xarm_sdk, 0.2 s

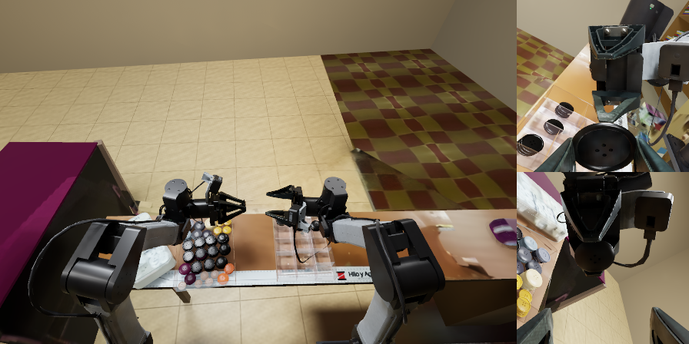R 359 -56 190, 11 99 -3, 53 -3 85, 59. L 356 30 187, 7 -100 -2, -86 -7 51, 35. Camera -53 -2 815, 65 -3 -76, -3 -100 1
right.set_servo_cartesian([358.7, -56.4, 190.2, 92.2, -31.9, 172.4])
right.set_gripper_position(513)
left.set_servo_cartesian([355.9, 30.5, 187.4, 92.8, -59.6, 1.3])
left.set_gripper_position(304)

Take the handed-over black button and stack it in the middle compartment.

right.set_servo_cartesian([341.9, -37.8, 184.3, 90.7, -46.6, 178.5])
right.set_gripper_position(520)
left.set_servo_cartesian([343.2, 21.5, 180.5, 90.5, -43.6, -1.4])
left.set_gripper_position(272)
